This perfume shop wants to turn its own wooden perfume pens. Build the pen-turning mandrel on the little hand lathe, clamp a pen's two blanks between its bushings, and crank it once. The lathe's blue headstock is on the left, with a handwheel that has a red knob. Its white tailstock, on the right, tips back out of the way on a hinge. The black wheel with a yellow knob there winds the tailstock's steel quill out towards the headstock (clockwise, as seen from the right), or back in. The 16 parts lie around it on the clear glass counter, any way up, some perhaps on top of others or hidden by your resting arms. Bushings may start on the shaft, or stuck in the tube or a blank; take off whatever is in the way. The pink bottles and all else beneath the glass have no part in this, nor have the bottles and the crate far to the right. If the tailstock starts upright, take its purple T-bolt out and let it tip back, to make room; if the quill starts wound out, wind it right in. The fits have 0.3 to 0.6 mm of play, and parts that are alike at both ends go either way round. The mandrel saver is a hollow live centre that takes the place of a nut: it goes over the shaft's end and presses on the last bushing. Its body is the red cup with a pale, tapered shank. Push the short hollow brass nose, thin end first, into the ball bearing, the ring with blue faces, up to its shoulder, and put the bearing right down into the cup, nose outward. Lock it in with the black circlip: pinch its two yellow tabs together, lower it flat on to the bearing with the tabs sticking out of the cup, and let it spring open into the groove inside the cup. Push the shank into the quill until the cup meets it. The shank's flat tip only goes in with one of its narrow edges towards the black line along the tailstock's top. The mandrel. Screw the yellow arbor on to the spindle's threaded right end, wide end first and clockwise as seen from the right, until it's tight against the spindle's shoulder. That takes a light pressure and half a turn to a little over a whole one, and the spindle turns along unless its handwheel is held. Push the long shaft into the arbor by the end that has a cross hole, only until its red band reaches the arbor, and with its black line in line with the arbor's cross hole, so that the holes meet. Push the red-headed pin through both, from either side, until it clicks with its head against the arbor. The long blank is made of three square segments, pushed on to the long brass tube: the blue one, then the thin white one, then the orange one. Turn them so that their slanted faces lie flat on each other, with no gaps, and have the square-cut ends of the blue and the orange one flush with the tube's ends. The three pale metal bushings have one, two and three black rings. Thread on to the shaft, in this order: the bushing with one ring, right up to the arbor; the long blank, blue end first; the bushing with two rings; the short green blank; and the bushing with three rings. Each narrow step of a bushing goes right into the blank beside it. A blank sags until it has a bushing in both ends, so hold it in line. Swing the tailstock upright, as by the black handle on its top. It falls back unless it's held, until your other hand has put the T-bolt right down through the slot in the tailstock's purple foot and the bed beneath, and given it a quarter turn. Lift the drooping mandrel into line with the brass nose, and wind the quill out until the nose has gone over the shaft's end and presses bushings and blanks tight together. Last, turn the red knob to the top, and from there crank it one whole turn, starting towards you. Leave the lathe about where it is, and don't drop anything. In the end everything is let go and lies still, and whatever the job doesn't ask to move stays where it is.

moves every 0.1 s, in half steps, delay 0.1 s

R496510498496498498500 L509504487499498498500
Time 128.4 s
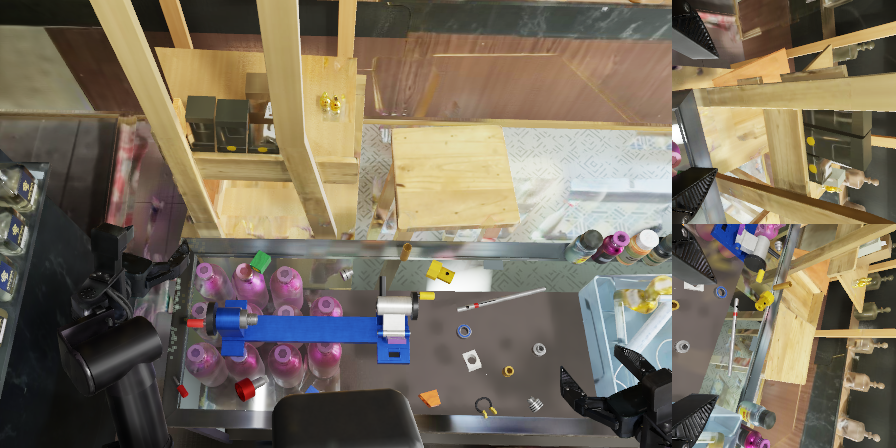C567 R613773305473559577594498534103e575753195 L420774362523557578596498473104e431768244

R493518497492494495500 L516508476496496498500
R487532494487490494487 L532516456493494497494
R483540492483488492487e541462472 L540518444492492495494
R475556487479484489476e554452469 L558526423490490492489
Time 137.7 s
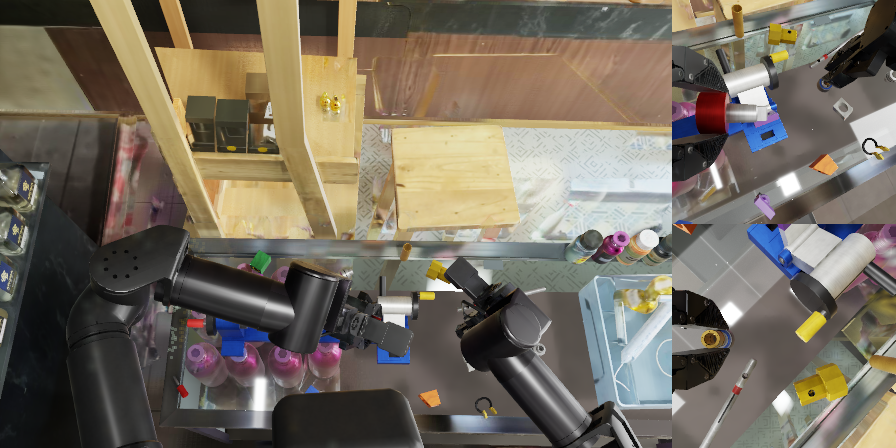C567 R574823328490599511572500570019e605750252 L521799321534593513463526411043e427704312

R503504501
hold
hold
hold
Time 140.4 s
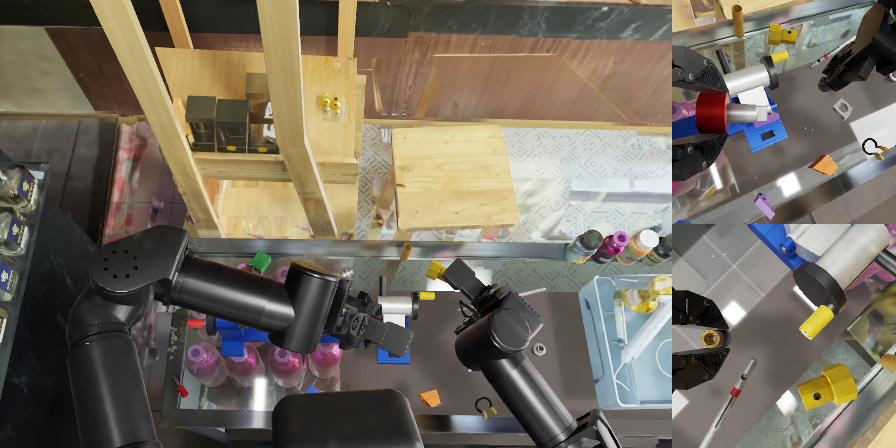C567 R575827328491599509572500570019e600754250 L521799321534593513463526411043e427704312

R498504497
R498504497
R498504497
R498504497
R498504497
R498504497
R498504497
R498504497
R498504497
R498504497
R498490497 L499500503505506504490
R499476498 L496498505510510508490
R499460503 L493496507518516514490
R500450507 L493494507525522517490
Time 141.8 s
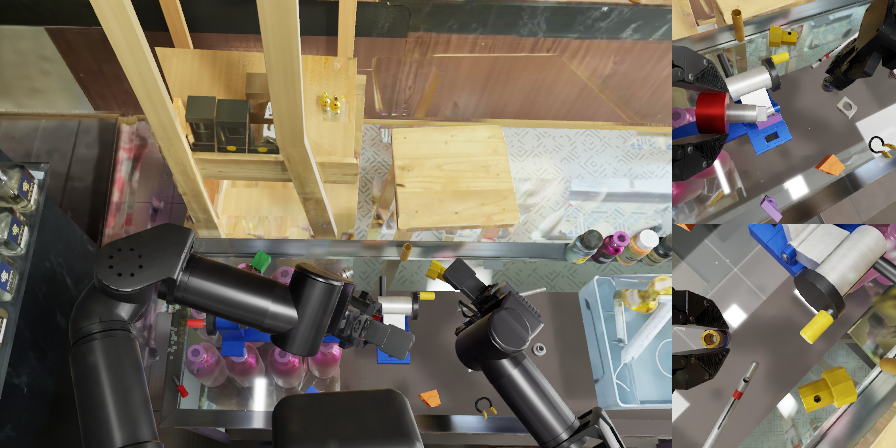C567 R574825328491599508572501570019e601753251 L521799323531594517458529414043e430702313

R488454507502492499490e509490511 L492490510533530522490
R479460508503486501490e505494511 L490488514538534526490
R460466504501480502490 L489488516543536530490e574464505
R452460507501474502490 L489488516544538532490e580468499
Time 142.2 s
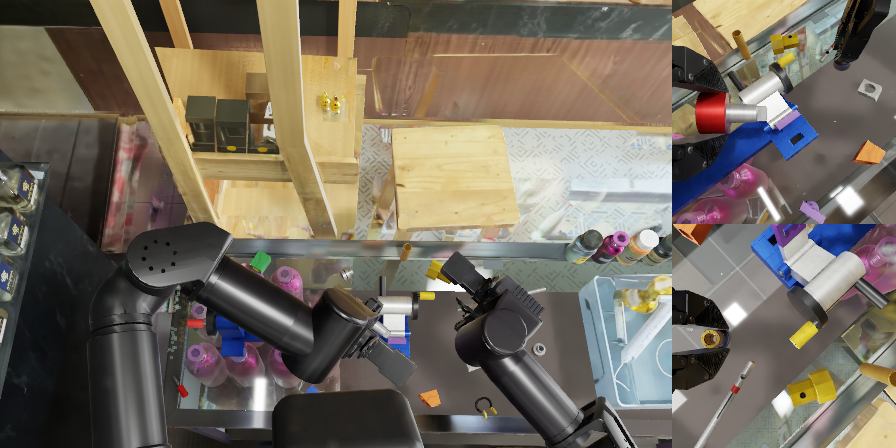C567 R571816328490599508567501574019e603751254 L519797326520592535437539433043e441694314

R439448512503466501490 L488492507541540531490
R430440513504462502490 L487488513544540532490
R420430515505456504490 L485486517545540533490
R414424517505452504490 L476496508546540535490e487592499
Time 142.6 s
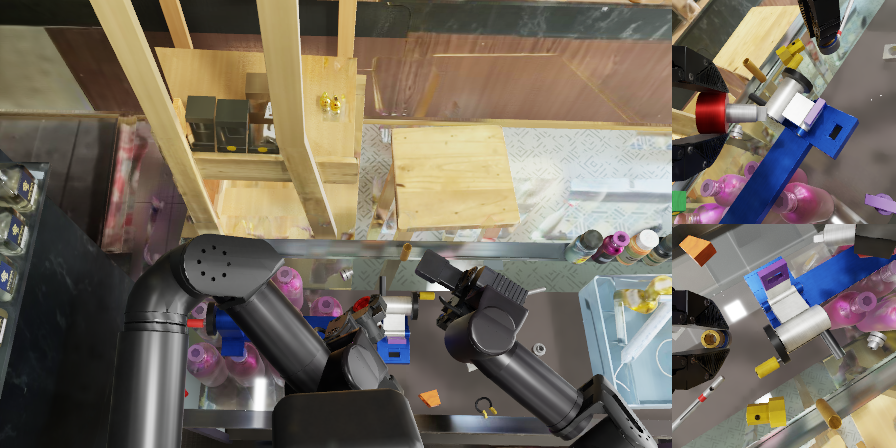C567 R558807329486599506548502588019e605746262 L518793331515581556416540464043e454691314

R414420517507452503490 L473496505553546540490e483592496
R416418517507454503490e498454572 L467490507564554545490e471594495
R418414516508458505490e496448573 L459486507574560553490e472580494
R427406520509460504490 L450482510584564558490e472566494
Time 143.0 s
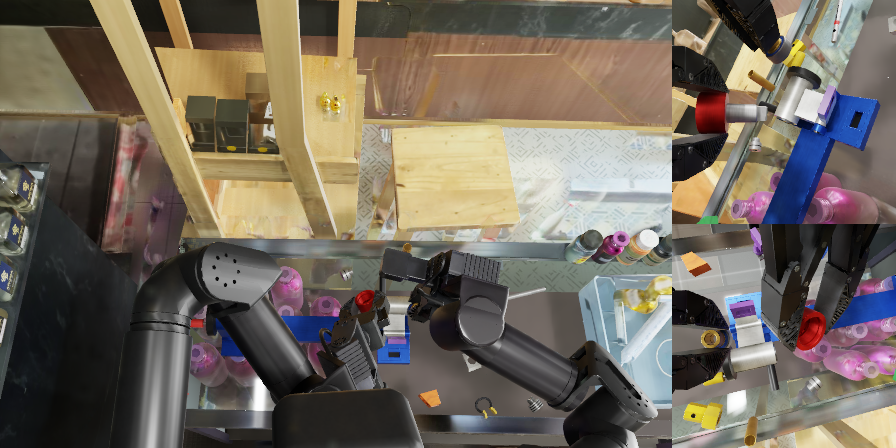C567 R541792331481598502517501599019e604740273 L519792334516573566407534485043e452699314

R431412515507462503490 L442480517589566559490e475552494
R433418514508464505490 L440478521591566558490e476536496
R444432512507470503490e487454551 L446480522582556552490e475526497
R453442511505476504490e491450546 L454486522567546543490e473516498
